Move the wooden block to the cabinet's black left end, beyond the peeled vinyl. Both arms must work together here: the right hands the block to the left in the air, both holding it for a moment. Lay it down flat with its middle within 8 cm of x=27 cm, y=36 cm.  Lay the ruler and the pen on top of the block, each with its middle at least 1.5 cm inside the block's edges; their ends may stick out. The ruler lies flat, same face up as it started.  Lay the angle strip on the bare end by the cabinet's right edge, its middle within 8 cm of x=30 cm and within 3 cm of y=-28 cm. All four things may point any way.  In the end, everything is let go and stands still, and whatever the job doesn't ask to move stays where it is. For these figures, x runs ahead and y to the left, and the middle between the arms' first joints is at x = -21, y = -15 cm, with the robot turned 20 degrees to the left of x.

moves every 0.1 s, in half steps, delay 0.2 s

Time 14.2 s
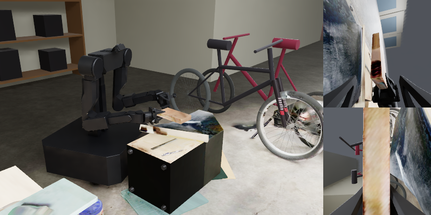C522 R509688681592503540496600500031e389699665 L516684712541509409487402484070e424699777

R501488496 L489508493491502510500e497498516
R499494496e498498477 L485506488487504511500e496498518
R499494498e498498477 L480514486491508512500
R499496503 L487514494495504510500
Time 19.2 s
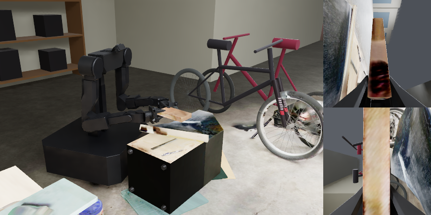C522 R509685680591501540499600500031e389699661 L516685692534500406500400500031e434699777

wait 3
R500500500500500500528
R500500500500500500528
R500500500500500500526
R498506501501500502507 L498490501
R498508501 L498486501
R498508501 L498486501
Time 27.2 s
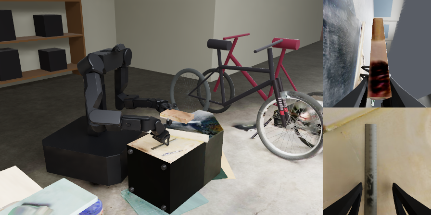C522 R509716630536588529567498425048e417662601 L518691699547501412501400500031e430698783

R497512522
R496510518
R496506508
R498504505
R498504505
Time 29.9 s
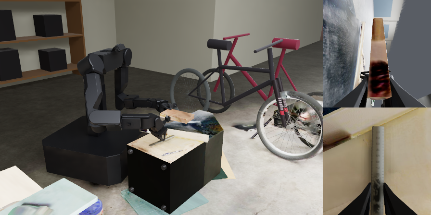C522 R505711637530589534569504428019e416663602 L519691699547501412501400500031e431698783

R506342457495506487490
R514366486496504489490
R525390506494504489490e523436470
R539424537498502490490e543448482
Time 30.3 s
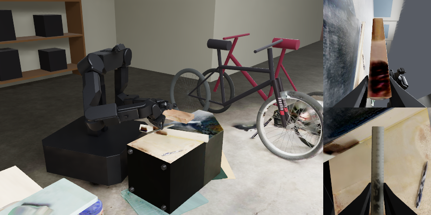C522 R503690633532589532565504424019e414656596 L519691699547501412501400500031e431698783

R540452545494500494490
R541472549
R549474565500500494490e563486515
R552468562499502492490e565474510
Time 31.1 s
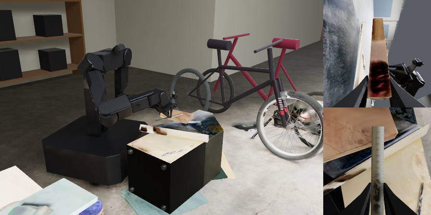C522 R516681653535589530562502421019e432650599 L519691699547501412501400500031e431698783

R553476553498504494490e566466519
R540472534496500495490
R539476531
R548482532496506495490
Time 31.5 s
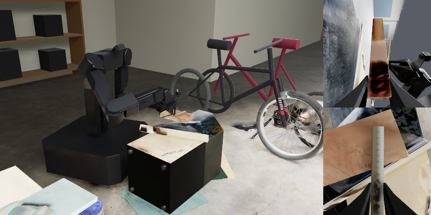C522 R523680666536588530562502421019e443650605 L519691699547501412501400500031e431698783

R556478548498506494490
R539474537e547466517
R534482517e536460506
R532488501495506498490
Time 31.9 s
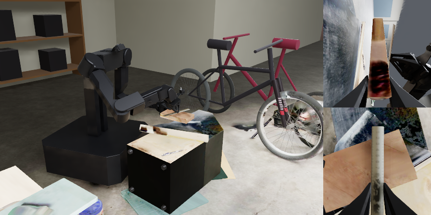C522 R529681675537588529560502420019e450650611 L519691699547501412501400500031e431698783

R534492505497506499490
R529488515
R524488502498502494490
R521492486498504494490e510474492
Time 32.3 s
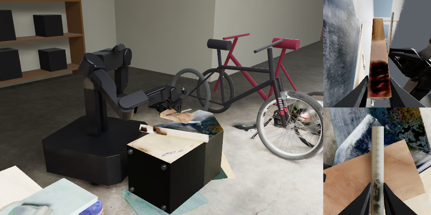C522 R532684681536589529559502420019e455648614 L519691699547501412501400500031e431698783

R515494484499504496490e507474489
R512494481
R516486479499504496490
R515490477497504497490
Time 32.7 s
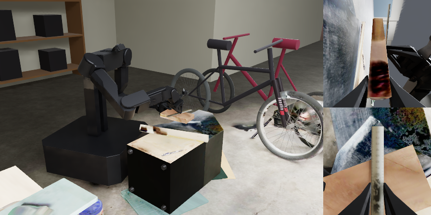C522 R533686682537589529560501420019e457647616 L519691699547501412501400500031e431698783

R513494478
R512492481
R511490479
R511488479
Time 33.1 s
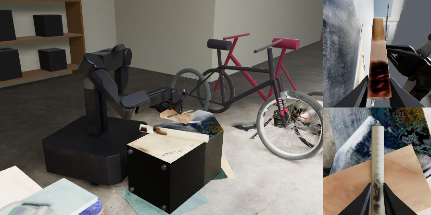C522 R534687682537588529559501419019e457647616 L519692699547501412501400499031e431698783

R511488479
R511488479
R511488479
R510490481
R509490484
R505492490
R503494490
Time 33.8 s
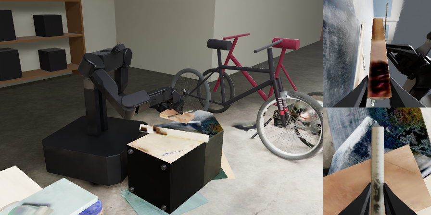C522 R535687681537588528559501419019e457647616 L519691699547501412500400500031e431698783

R501496496
hold
R501496502
hold
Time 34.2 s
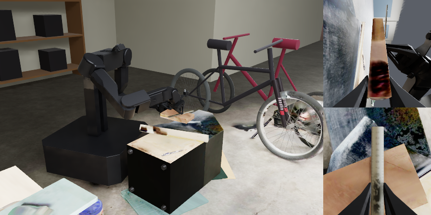C522 R535686679538588527558500418019e457646615 L519691699547501412500400499031e431698783

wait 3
R500500500500500500516
R500500500500500500516
R500500500500500500515
hold
hold
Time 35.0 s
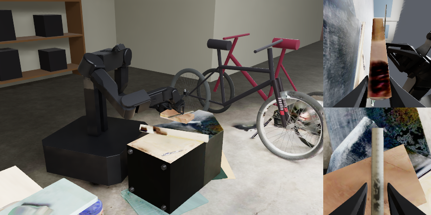C522 R535686679538588527558500418034e457646615 L519691699547501412501400499031e431698783

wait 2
R500492500
R500482500
R497470486
R494462472
R490468448504502499500
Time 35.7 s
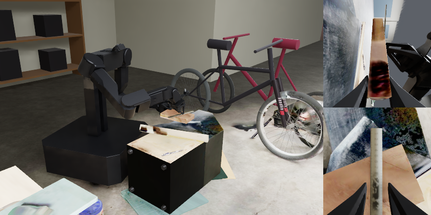C522 R535685679538589526558499418034e457645614 L519691699547501412501400499031e431698783

R487478435502504499500
R485488442
R484492444502502499500e467478463
R484492444504502499500e465478462
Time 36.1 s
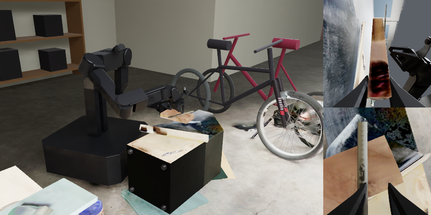C522 R534680668539589525556499417034e452642608 L519691699547501412501400499031e431698783

R480496427
R486502454
R489504457501504502500
R489506451
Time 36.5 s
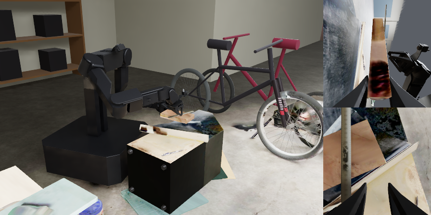C522 R531679655540588524555499416034e445638601 L519691699547501412501400499031e431698783

R482508428503504501500
R482520415501510504500
R483532423503508503500
R483540436503506503500
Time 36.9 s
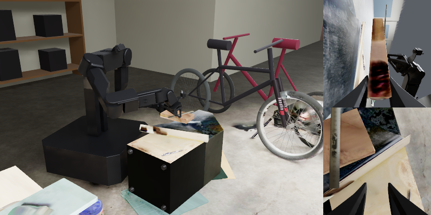C522 R529679645541588524555498416034e440636597 L519691699547501412501400500031e431698783

R478552434502508506500
R477556432502506506500
R477558432502506506500
R483546453500506506500
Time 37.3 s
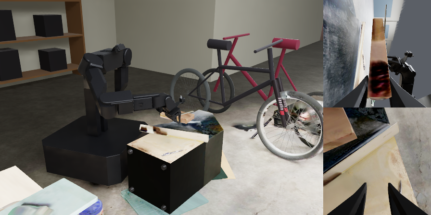C522 R527683633542587524553498415034e434635593 L519691699547501412501400500031e431698783

R482548451500506506500
R482550451
R477560432500508506500e478520497
R478552444498510507500e480518499
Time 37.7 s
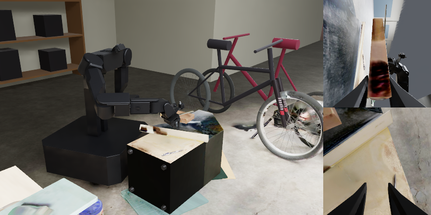C522 R525689624543587525552499415034e430635592 L519691699547501412501400500031e431698783

R483542459502508506500
R487534469
R485536465
R485536465499506504500
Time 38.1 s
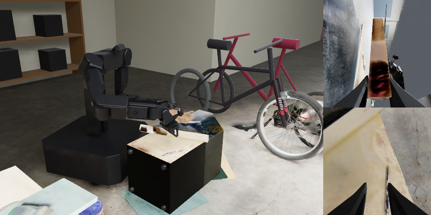C522 R523695615542587524550499413034e428637591 L519691699547501412501400500031e431698783

R483532472499504504500
R482532481
R483532483
R484532485
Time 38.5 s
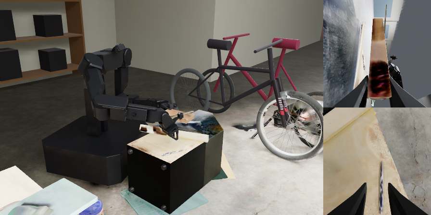C522 R523697610543587523549499413034e428637591 L519691699547501412501400500031e431698783

R483532483499504504500
R484532485
R483530487
R484526491500502506500
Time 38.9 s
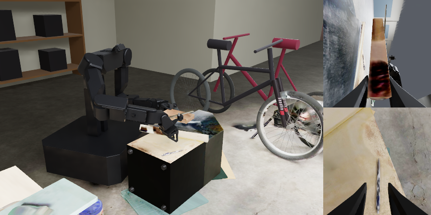C522 R522699608544587523548499412034e427637591 L519691699547501412501400500031e431698783

R486524497
R487522498
R487520500
R487520500
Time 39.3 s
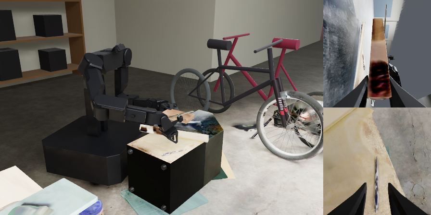C522 R522700606544587522547499412034e427637591 L519691699547501412501400500031e431698783

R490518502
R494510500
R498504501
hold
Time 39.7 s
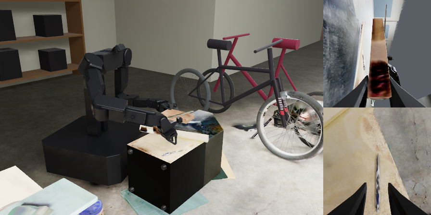C522 R521702606542588522547500412034e427637591 L519691699547501412501400500031e431698783

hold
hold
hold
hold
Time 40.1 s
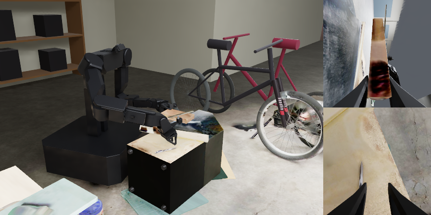C522 R521702606542588522547500412034e427637591 L519691699547501412501400500031e431698783

hold
hold
R488500509
R476500517500502500500
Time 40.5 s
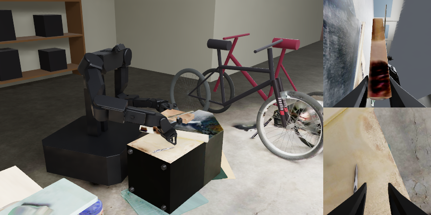C522 R521702606542588522547500412034e426638591 L519691699547501412501400500031e431698783

R463498526
R464490534501500497500
R472484534
R479484531502500495500
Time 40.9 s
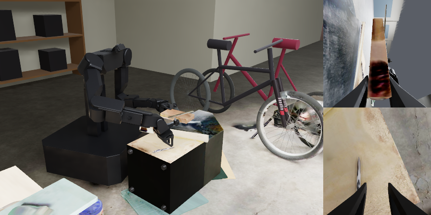C522 R514705607541589519544499410034e422639590 L519691699547501412501400500031e431698783

R485486524
R490486520
R493486515
R494488513
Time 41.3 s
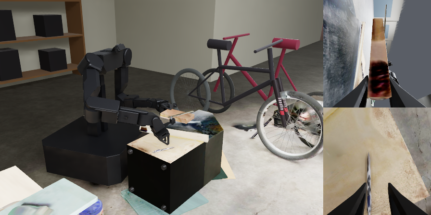C522 R510704611542589519543499410034e417639589 L519691699547501412501400500031e431698783

R490490512504502499500
R488490515
R488488515
R494488513
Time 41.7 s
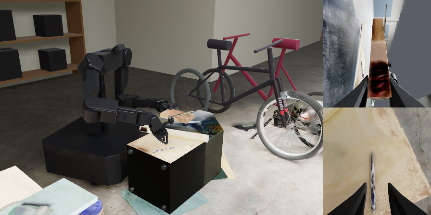C522 R508704612542589519542499409034e416639588 L519691699547501412501400500031e431698783

R501488508
R505488507
R504488505
R504488505
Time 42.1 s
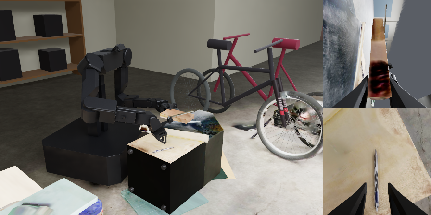C522 R507704613542589519542499409034e414639588 L519691699547501412501400500031e431698783

R504488505
R502490506
R501494502
hold
hold
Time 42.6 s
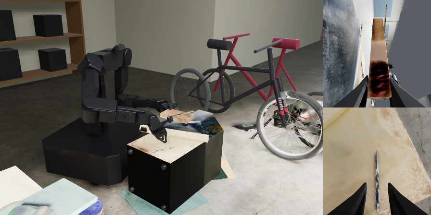C522 R507703614542588520543500410034e414639588 L519691699547501412501400500031e431698783

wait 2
R500508500
R500518500
R497538499498498501500
R496552501
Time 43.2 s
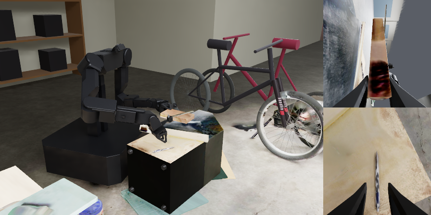C522 R508703614543588520543500409034e414639588 L519691699547501412501400500031e431698783

R496558499499498504500
R499542509
R500534511
R502532510
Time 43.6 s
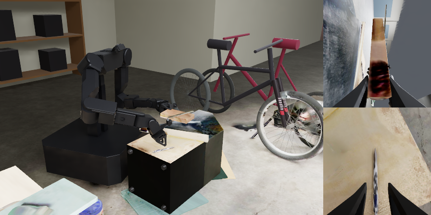C522 R507708613544588521543500410034e414640589 L519691699547501412501400500031e431698783

R500538511
R498536513499496503500
R500530511
R499528509
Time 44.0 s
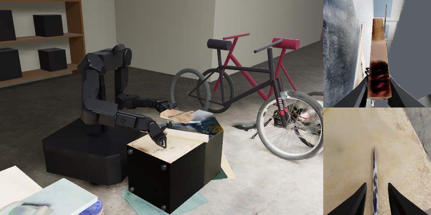C522 R507712613544587521543500410034e415642589 L519691699547501412501400500031e431698783

R500530511
R498528513
R498526513
R502522510
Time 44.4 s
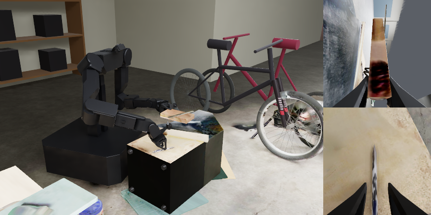C522 R507714613544587521544499410034e415643590 L519691699547501412501400500031e431698783

R500520511
R500518513
R500516513
R500516513
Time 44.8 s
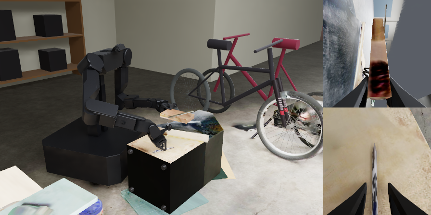C522 R507715613544587521543500410034e416643590 L519691699547501412501400500031e431698783

R500516513
R500512511
R499506504
hold
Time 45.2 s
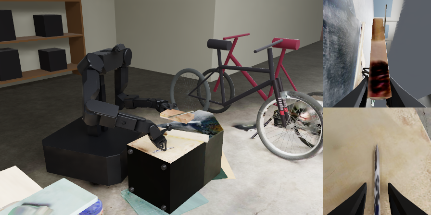C522 R507716614543588521544500410034e416644590 L519691699547501412501400500031e431698783

hold
hold
R500502500500500500466
R500502500500500500466
R500502500499500503480
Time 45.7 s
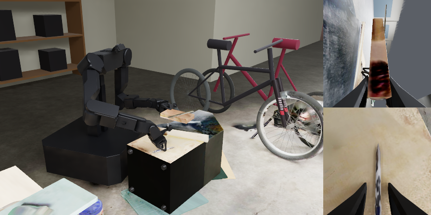C522 R507717614543588521545500411027e416644591 L519691699547501412501400500031e431698783

R499502498499500503493
R500500500500500500493
R500500500500500500493
hold
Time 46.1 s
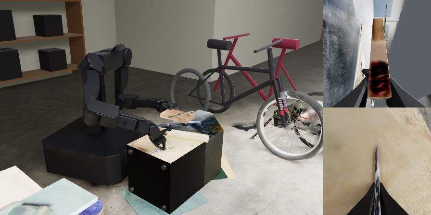C522 R507717615543588521545500411007e417644591 L519691699547501412501400500031e431698783

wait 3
R499492498
R500482500
R503456508
R506432517
R517406536501496496493
R528386549501494491493
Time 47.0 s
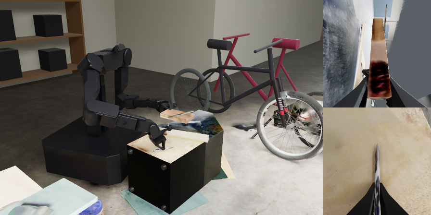C522 R506716616540590520544501410007e417644591 L519691699547501412501400500031e431698783

R536378570502492489493
R534386581503490490493
R533390592504488492493
R537390603503488490493e546504515
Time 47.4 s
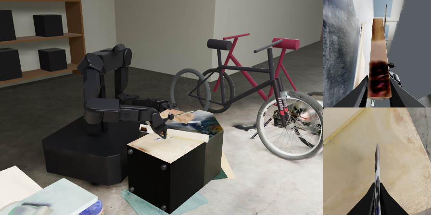C522 R509701624538590519545500411007e418641590 L519691699547501412501400500031e431698783

R538396605505488490493e552508520
R536408606505488490493
R534432594501490491493
R529450587502490493493
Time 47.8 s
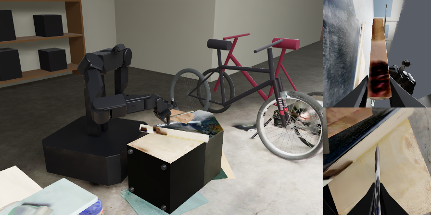C522 R514686641538590522549501413007e426642593 L519691699547501412501400500031e431698783

R522468577501492496493
R523476575501492496493
R524478578500492494493e554490527
R525480580500492494493e558488530
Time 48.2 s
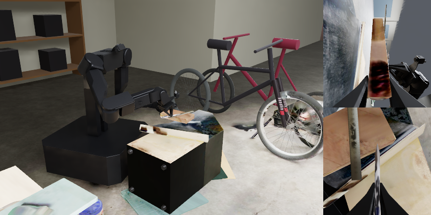C522 R519681656538589524552501414007e437644599 L519691699547501412501400500031e431698783

R514480550498492494493
R516482550501494496493
R520486555
R524484572501494496493
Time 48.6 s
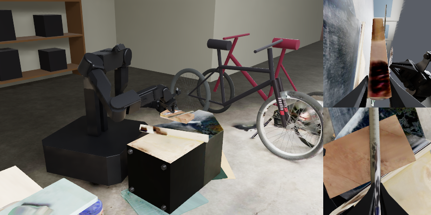C522 R522681669538589526555501416007e446645605 L519691699547501412501400500031e431698783

R517484551501492496493e540478522
R518492525e529474511
R516498514
R514502521
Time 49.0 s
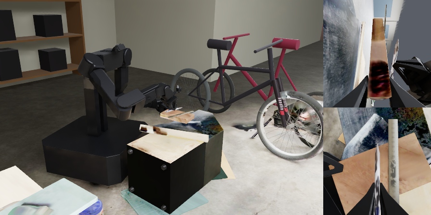C522 R524681681538588527558500418007e453645611 L519691699547501412501400500031e431698783

R510498526
R507502514
R507506502e506490500
R504510499500498500493e506490498
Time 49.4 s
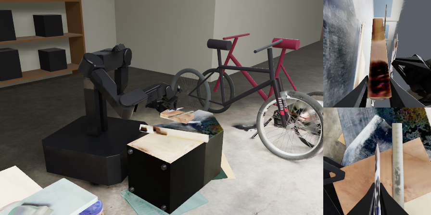C522 R526682685539588527558500418007e456645613 L519691699547501412501400500031e431698783

R502510499
R506498498
R504500499
R502502499
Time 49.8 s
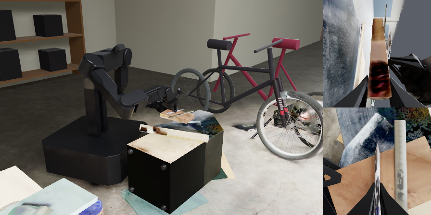C522 R526686685538588527558500418007e456645613 L519691699547501412501400500031e431698783

hold
hold
hold
hold
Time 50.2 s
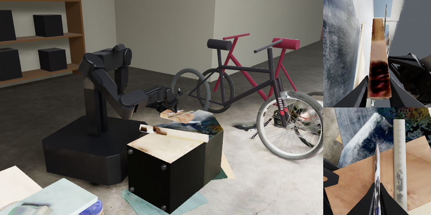C522 R526686685538588527558500419007e456645613 L519691699547501412501400500031e431698783

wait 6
R500498500500500500518
R502498499500500500518
R500498500500500500515
hold
hold
hold
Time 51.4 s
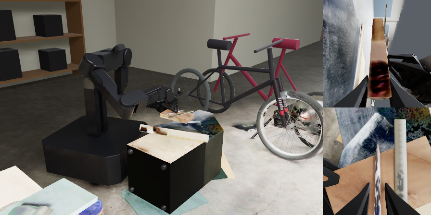C522 R526686685538588527558500419024e456644613 L519691699547501412501400500031e431698783

hold
R502490499
R502480499
R503460497499502498500
R504442494499504496500
R503442490501508496500
